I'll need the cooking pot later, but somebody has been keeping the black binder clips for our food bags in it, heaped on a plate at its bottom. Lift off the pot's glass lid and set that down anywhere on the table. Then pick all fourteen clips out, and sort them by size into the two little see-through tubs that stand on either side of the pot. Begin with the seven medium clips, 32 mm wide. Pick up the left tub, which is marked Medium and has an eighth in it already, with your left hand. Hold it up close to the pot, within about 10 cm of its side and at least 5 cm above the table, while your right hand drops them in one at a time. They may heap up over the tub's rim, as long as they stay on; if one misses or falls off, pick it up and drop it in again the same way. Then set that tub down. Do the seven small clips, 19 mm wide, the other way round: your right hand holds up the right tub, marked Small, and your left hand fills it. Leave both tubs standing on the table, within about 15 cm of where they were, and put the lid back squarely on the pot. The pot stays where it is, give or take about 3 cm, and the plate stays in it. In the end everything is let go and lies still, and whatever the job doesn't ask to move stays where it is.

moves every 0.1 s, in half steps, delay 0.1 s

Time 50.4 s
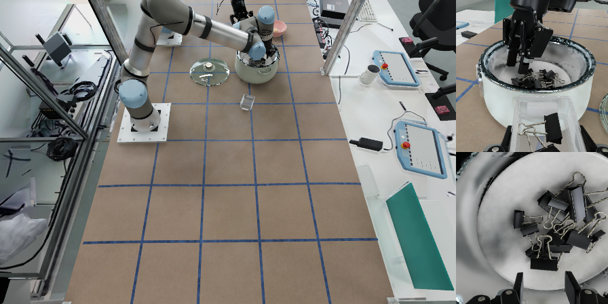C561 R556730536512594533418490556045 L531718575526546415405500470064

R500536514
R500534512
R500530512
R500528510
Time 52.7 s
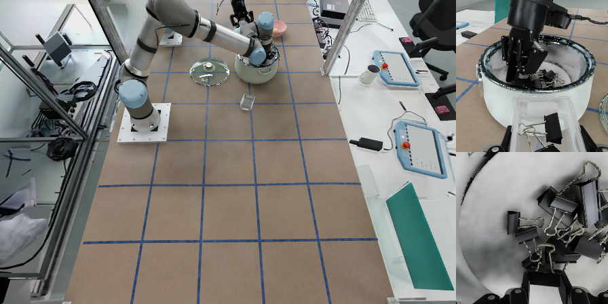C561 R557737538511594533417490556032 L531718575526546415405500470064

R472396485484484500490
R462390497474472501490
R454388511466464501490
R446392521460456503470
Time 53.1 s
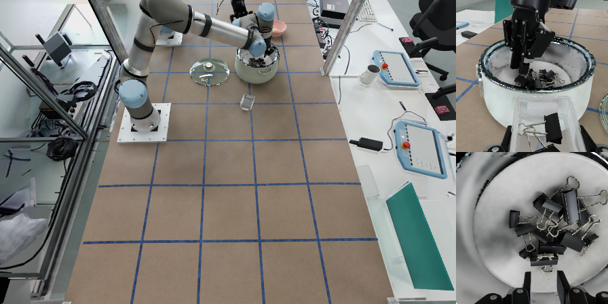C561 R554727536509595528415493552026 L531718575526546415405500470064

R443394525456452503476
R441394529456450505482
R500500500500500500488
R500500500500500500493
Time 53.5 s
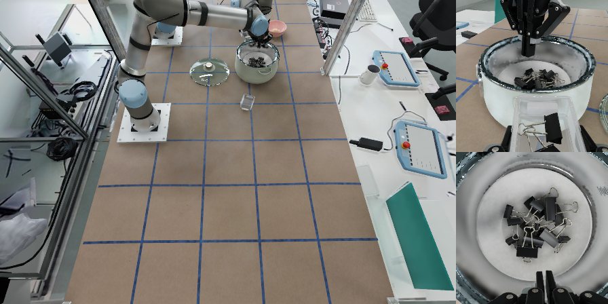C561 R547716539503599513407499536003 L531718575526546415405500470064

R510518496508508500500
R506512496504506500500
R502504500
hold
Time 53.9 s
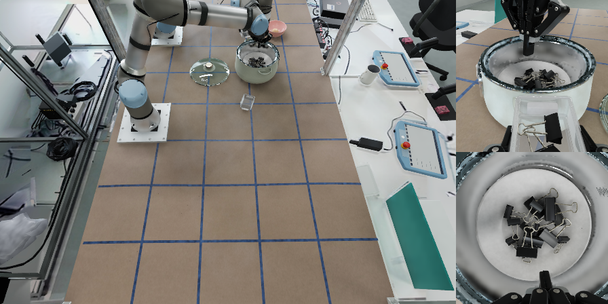C561 R548717538504599514407498537000 L531718575526546415405500470064

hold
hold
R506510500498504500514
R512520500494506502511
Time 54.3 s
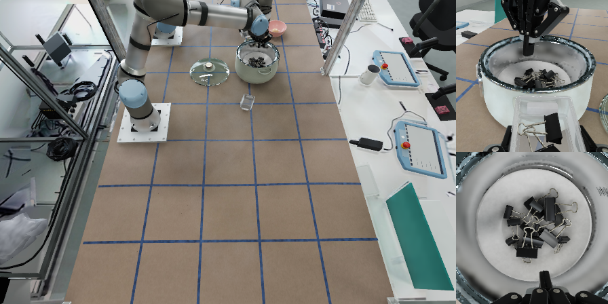C561 R548717538504599514407498538000 L531718575526546415405500470064

R516530498490510504523
R520534498486512504523
R520538498484514506525
R520540498484514506522
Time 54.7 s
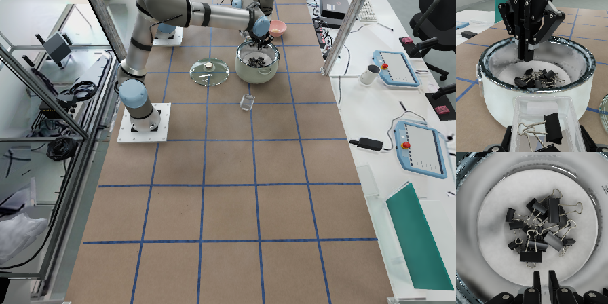C561 R550720538503599510409498541015 L531718575526546415405500470064

R520542498486514504522
R518542498488512504518
R514544500490510502514
R510544500492506502510
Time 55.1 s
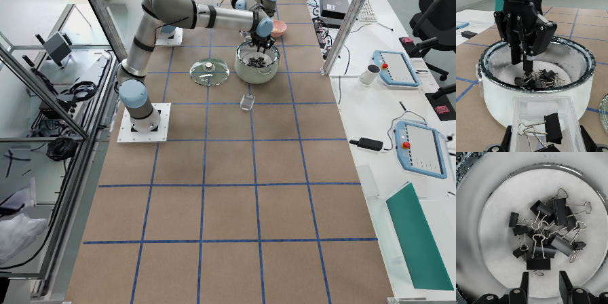C561 R552725537501600504412499547036 L531718575526546415405500470064

R508544502494504502506
R506546502
R504540502
R502536502
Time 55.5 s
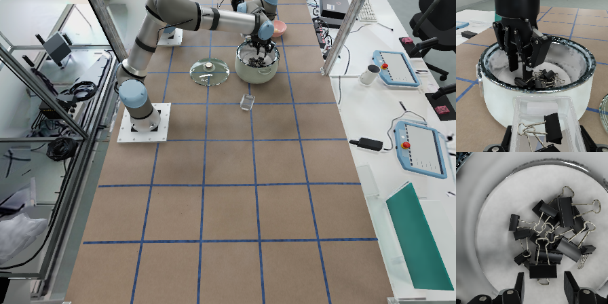C561 R553731537500600501413499549043 L531718575526546415405500470064

R500532502
R498532500
R498528502
R500526500
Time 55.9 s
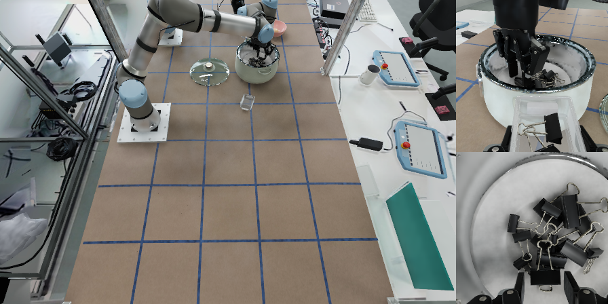C561 R553735537500600501413499549043 L531718575526546415405500470064

R500520502
R500516500
R500510500
R498506500
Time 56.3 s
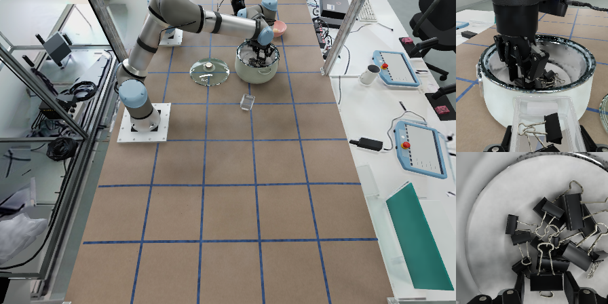C561 R553738538500600501413499549043 L531718575526546415405500470064

R498502500500500500460
R498502500500500500460
R498500500500500500460
R500500502
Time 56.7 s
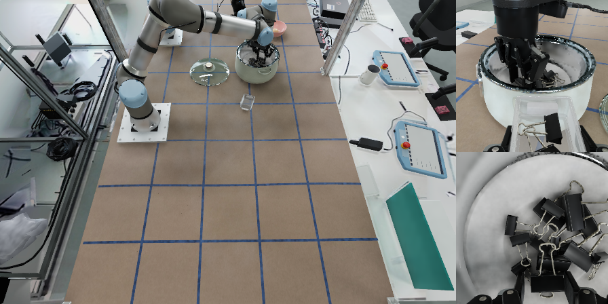C561 R553738537500600501413499549038 L531718575526546415405500470064

R500498502500500500467
R500498502500500500468
R500498500500500500468
hold
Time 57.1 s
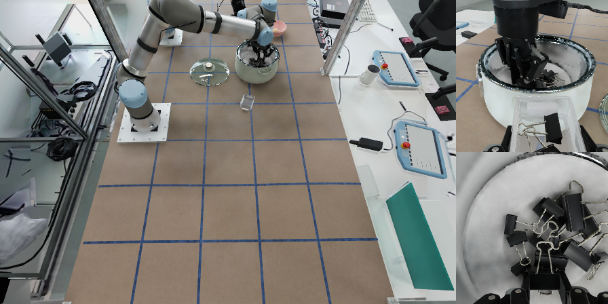C561 R553738538500600501413499549032 L531718575526546415405500470064

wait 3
R502478500
R502456500
R496428502500494500490
R490402504500488498490
R478394509500474498490
R468390511500462498490
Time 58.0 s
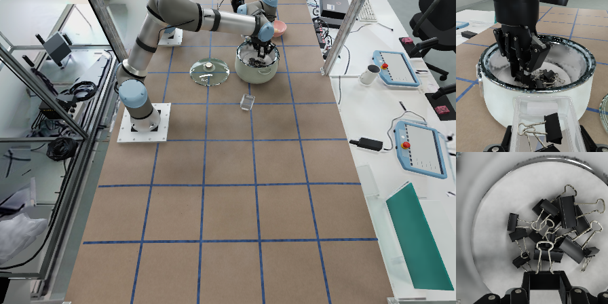C561 R552731538500600501412499547032 L531718575526546415405500470064

R460392515500454498490
R454394515500448500490
R450396517500444500490
R448398517500442500490
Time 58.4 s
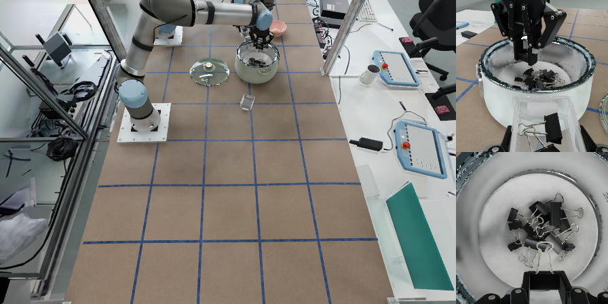C561 R548719539500600501405500531032 L531718575526546415405500470064

R460422513500456500490
R472446509500468498490
R484468506500482498490
R492482502500490498490
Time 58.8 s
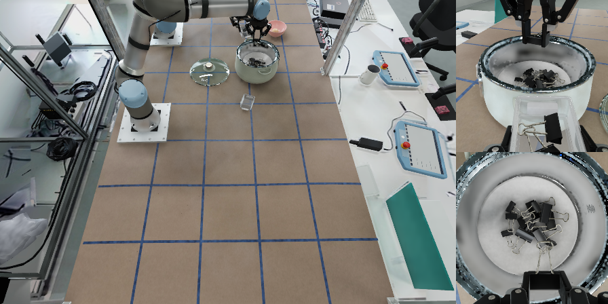C561 R543709541500600501401500512032 L531718575526546415405500470064

R496490502
R498496500
hold
hold
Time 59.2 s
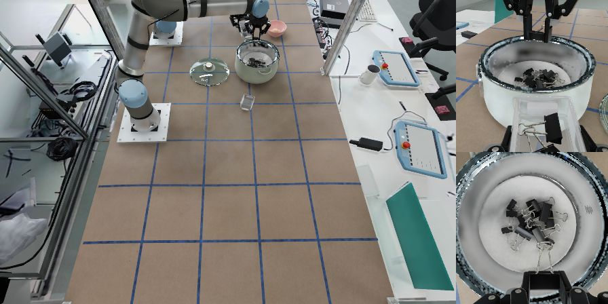C561 R543707541500600501400500509032 L531718575526546415405500470064

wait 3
R497502524500492500490
R482504582500468500490
R456508657500436500490
R427516722498408502490
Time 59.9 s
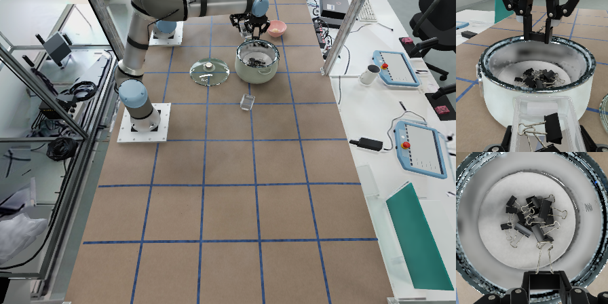C561 R542707544501600501400501504032 L531718575526546415405500470064

R434514692498420502490
R421516698498418500490
R428516662498432500490
R445512617498450500490
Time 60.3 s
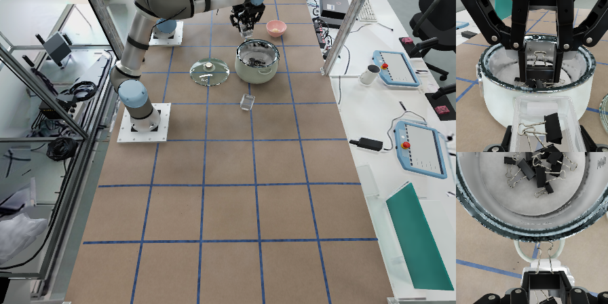C561 R534709568500600501404500470032 L531718575526546415405500470064

R462510577500468500490
R479508542500482500490
R488506520500492500490
R494504510
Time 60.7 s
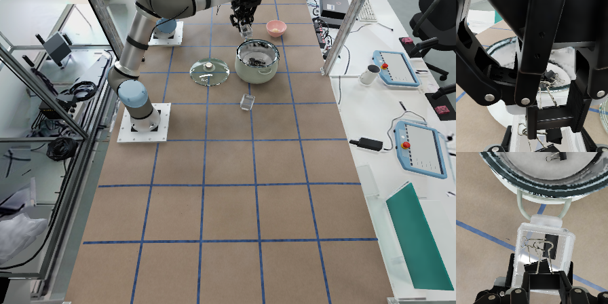C561 R528710579500600500411500455032 L531718575526546415405500470064

R498502506
hold
hold
hold
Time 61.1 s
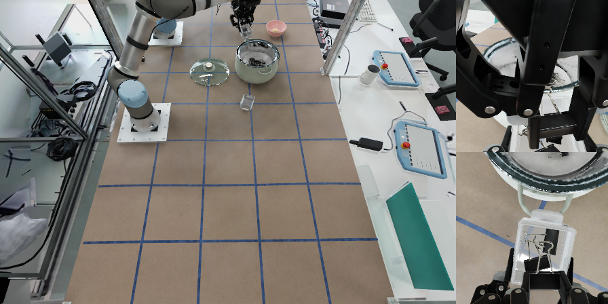C561 R528710580500600500411501454032 L531718575526546415405500470064

hold
hold
R500500498500500502514
R500498498500500502512
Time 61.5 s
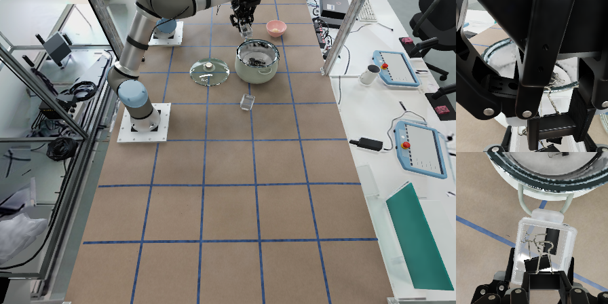C561 R528710580500600500411500454032 L531718575526546415405500470064

R500498498500500500512
R502498498500500500512
R502500500500500500512
R500500500
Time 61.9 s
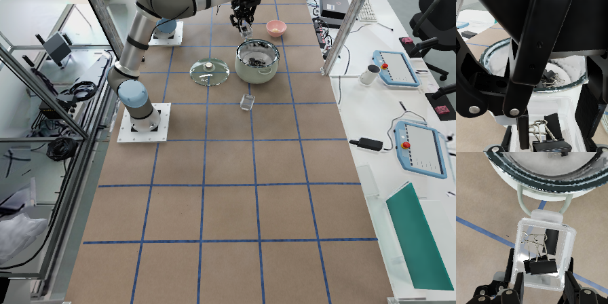C561 R528710580500600500411500454044 L531718575526546415405500470064

hold
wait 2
R506500486500498500500
R519500450500494498500
R536502395500488496500
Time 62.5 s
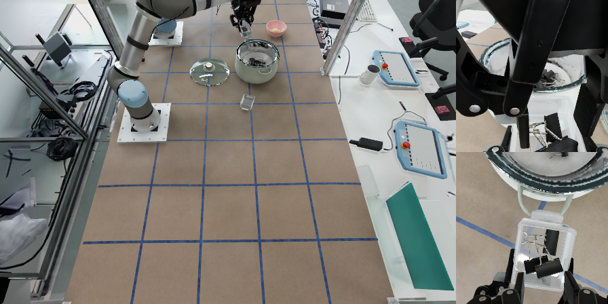C561 R528710580500600500411500454044 L531718575526546415405500470064

R548500337498480494500
R551504287498474492500
R542510255496472490500
R526514249496470490500
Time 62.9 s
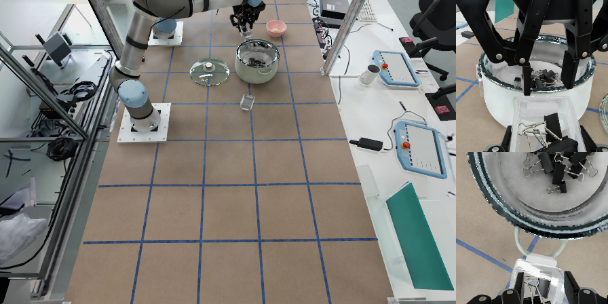C561 R533710563502600500415501448044 L531718575526546415405500470064

R511516270496474490500
R500514316496480492500
R495510376496486496500
R496506426498492498500
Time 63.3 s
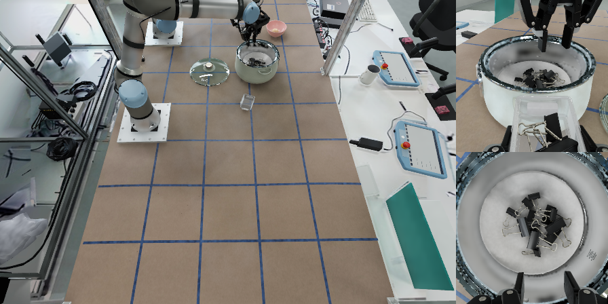C561 R536712536505600499421503439044 L531718575526546415405500470064

R497502462
R500500482
R500498490
R500498496
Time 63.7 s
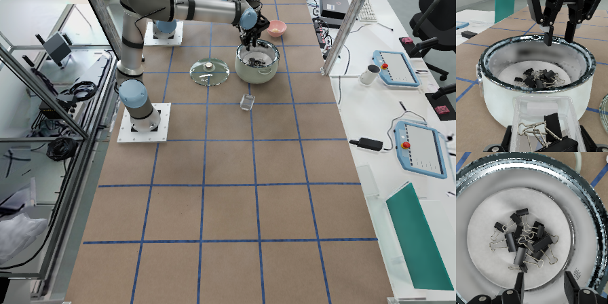C561 R536713529506600498423503437044 L531718575526546415405500470064

hold
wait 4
R502510498502488504500
R506520494506478508500
R510528490508466512500
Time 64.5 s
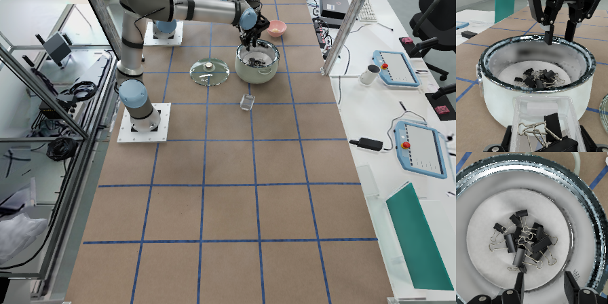C561 R536713529506600498424503436044 L531718575526546415405500470064

R512536486512460514500
R512540486512456516500
R514540486514454514500
R514542486516454514500
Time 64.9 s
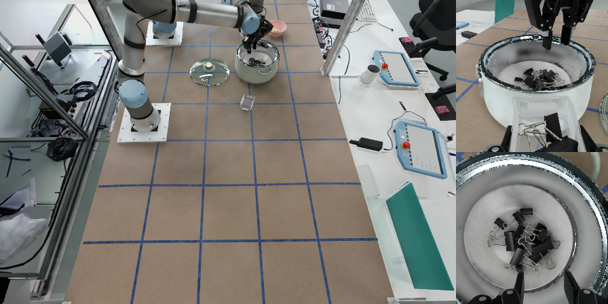C561 R537716527501600503434503425044 L531718575526546415405500470064

R516540486516452514500
R516540484518452514500
R516540484518452514500
R514542488516458512500
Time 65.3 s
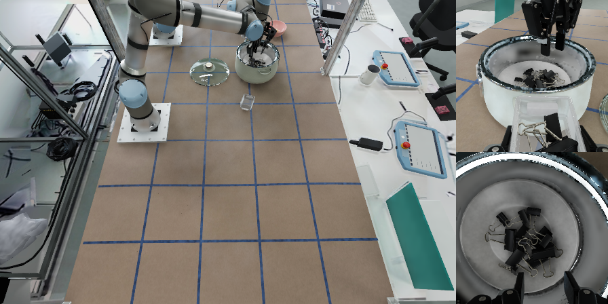C561 R538721526494599509450505414044 L531718575526546415405500470064

R510542490514464510500
R506544494512474506500
R502546498508482504500
R500546502506490502500
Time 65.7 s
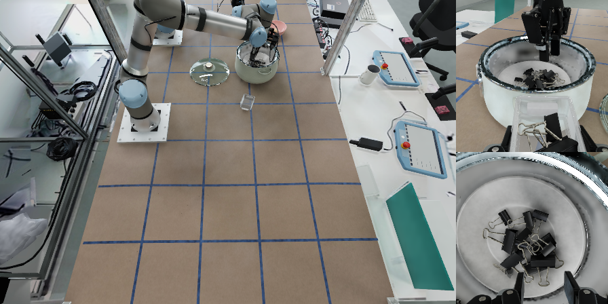C561 R540725524488598514464509407044 L531718575526546415405500470064

R496548504502494502500
R496544504
R494542504
R494538504
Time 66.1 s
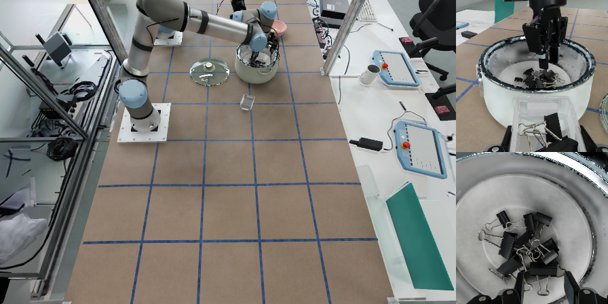C561 R540730525487598516467511406044 L531718575526546415405500470064

R494536506
R494532504
R496530504
R496524504
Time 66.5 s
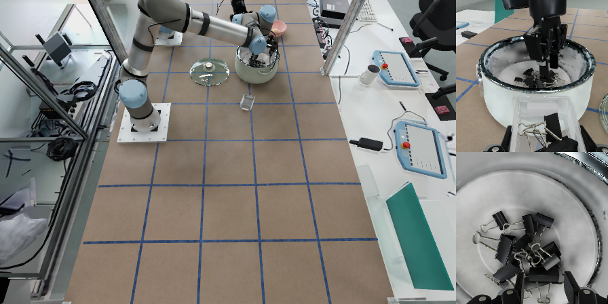C561 R539734525487598515467510406044 L531718575526545415405500470064

R496520502
R498514502
R498510502
R498508502500500500460
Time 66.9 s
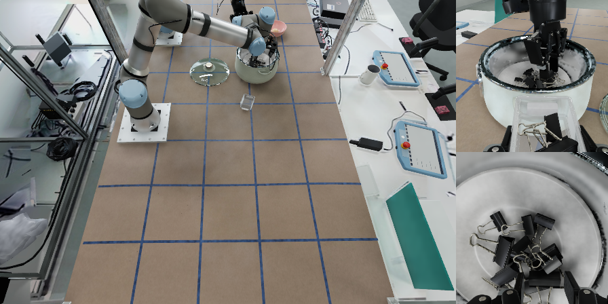C561 R539736525487598515467510406044 L531718575526545415405500470064

R498506500500500500460
R498506500500500500460
hold
R500502500500500500467
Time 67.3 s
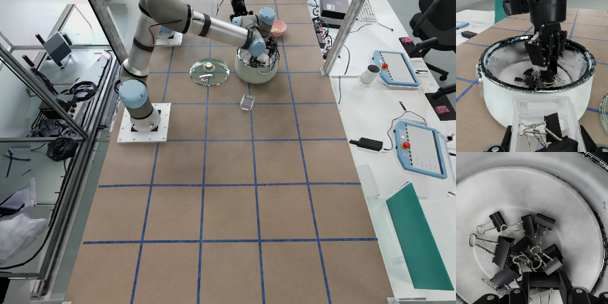C561 R539737526487598515467511406032 L531718575526545415405500470064

R498502500500500502468
R498500500500500502468
R498500500500500502468
hold
hold
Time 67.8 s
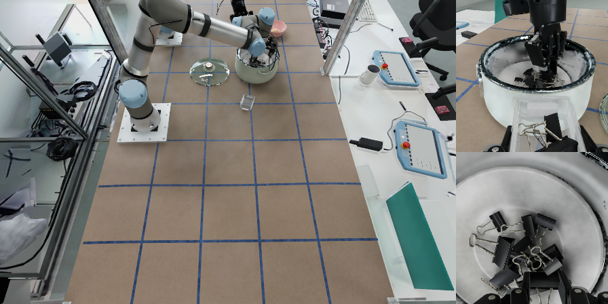C561 R539737526487598516467511406031 L531718575526545415405500470064

hold
hold
R504478496
R506456492
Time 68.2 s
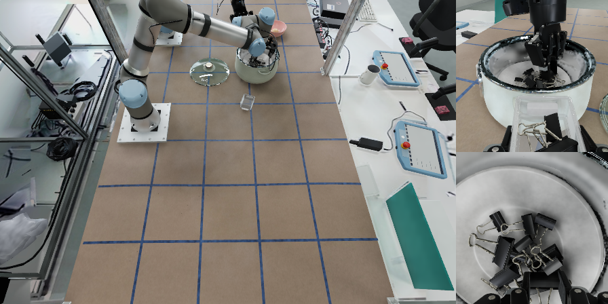C561 R539737526487598516467510406031 L531718575526545415405500470064

R510426500496508498490
R516398508494514496490
R517388530488528492490
R515388550482538490490
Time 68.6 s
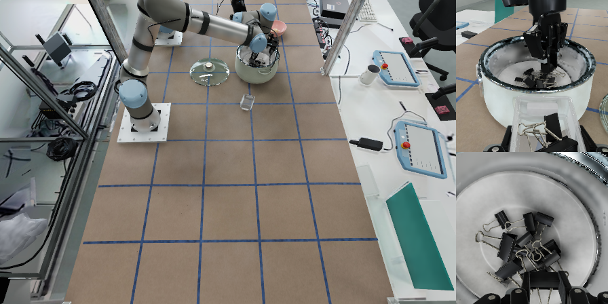C561 R539730526487598515465509407031 L531718575526546415405500470064

R513390564480546488490
R512394574478552487490
R512396578478554487490
R510398580478556485490
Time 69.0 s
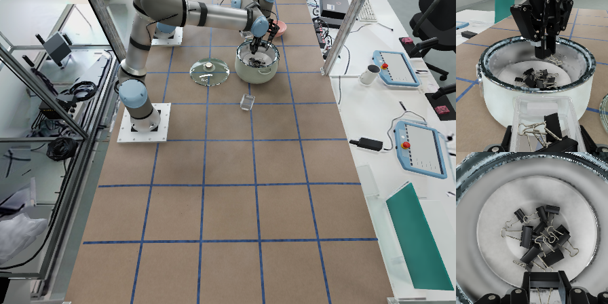C561 R541718532493599508449503414031 L531718575526546415405500470064

R507424560482542488490
R505446542488530492490
R503468524494516494490
R502482512498508496490
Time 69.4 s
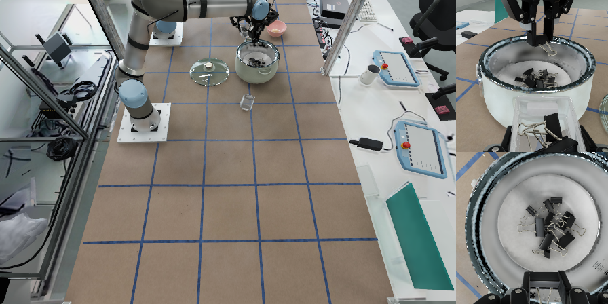C561 R542709540499600501434500425031 L531718575526546415405500470064

R502490504
R502492502
R502494500
R502494500
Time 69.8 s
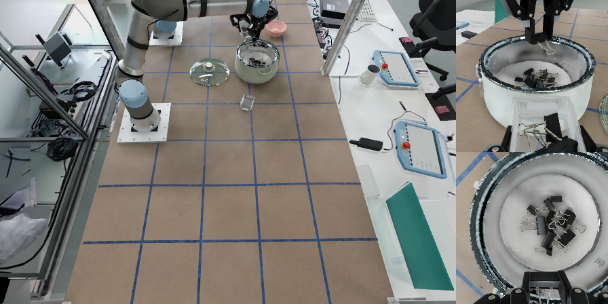C561 R542707541500600500432500427031 L531718575526546415405500470064

R500496500
R500496500
hold
hold
hold
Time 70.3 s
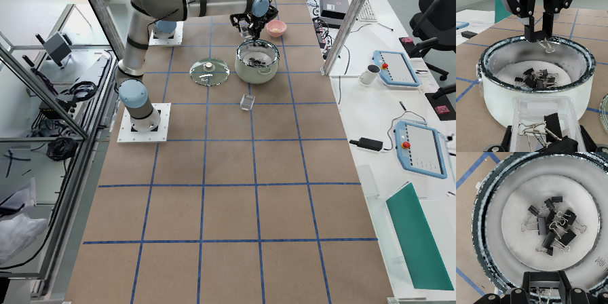C561 R542707541500600501432501427031 L531718575526546415405500470064

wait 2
R500502504498496502490
R498504516498486502490
R497504534498468502490
R495508556498448502490
R492510576500428500490
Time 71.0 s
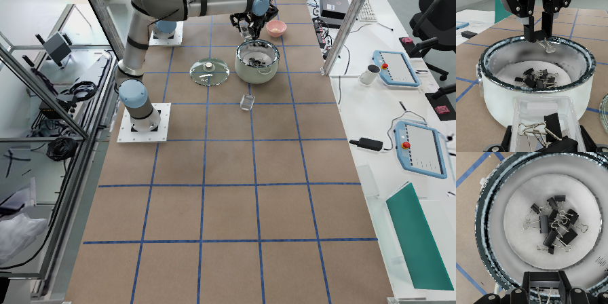C561 R542706543500600500436500423031 L531718575526546415405500470064

R488512594500412500490
R484516606500400500490
R479516617500394500490
R475518619500392500490
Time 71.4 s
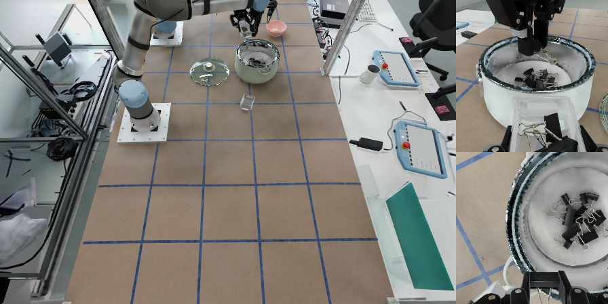C561 R541707553500600500466500406031 L531718575526546415405500470064

R473518615500396500490
R472518605500404500490
R474516589498418500490
R480514566498438500490
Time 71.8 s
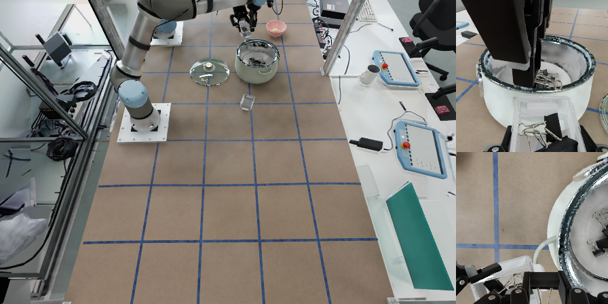C561 R538709567500600501508501400031 L531718575526546415405500470064

R487510544498460500490
R493508524498476500490
R496506512500488502490
R498506506
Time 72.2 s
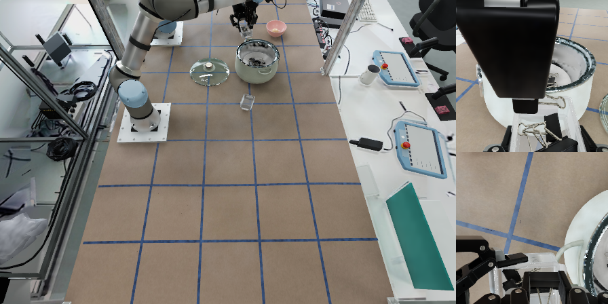C561 R536710573500600500528500404031 L531718575526546415405500470064

R498504504
R498504502
R500504500
hold
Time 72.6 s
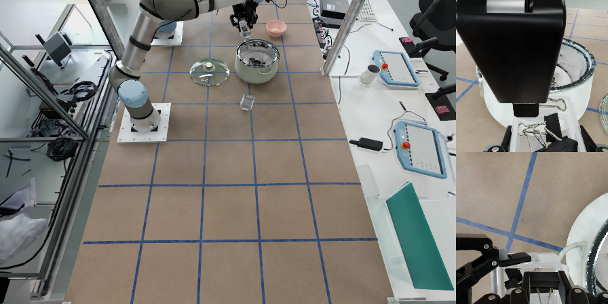C561 R536710574499600500530501405031 L531718575526546415405500470064

hold
R500500500500502500514
R500498500500502498509
R500498500500502498509
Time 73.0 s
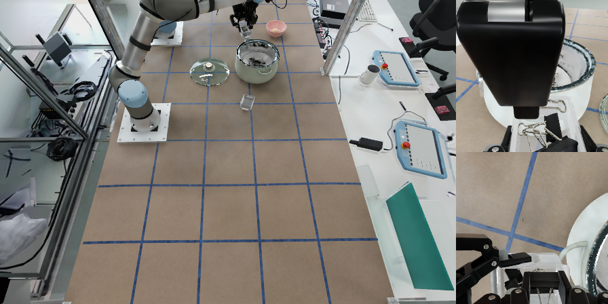C561 R536710574499600500530501405031 L531718575526546415405500470064

R500498500500500498509
R500498500500500500508
hold
R500496500
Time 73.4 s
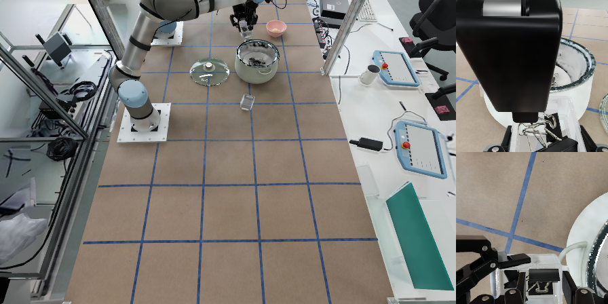C561 R536711574500600500530500404040 L531718575526546415405500470064

R500496500
R500496500
hold
hold
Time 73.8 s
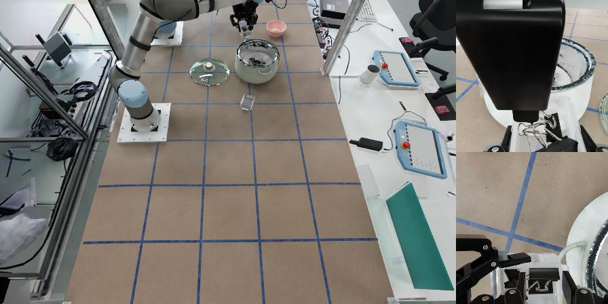C561 R536710574499600500530501405040 L531718575526546415405500470064

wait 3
R502500488
R503500458
R502502414
R497504366
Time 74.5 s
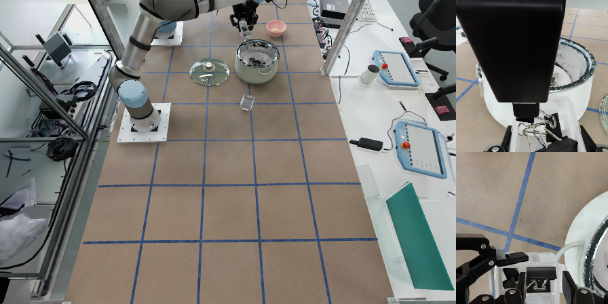C561 R536710572499600501530501405040 L531718575526546415405500470064

R488508324
R473512301
R461518297
R454520315
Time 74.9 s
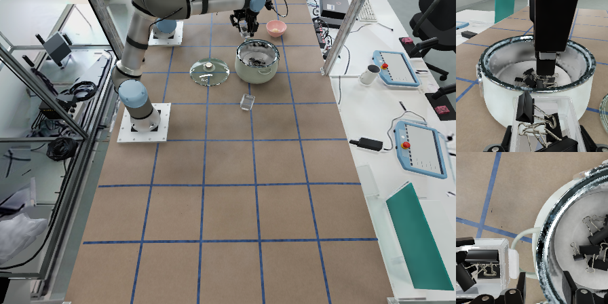C561 R536710553499600501530501405040 L531718575526546415405500470064

R457520353
R468516403
R479512442
R487508470
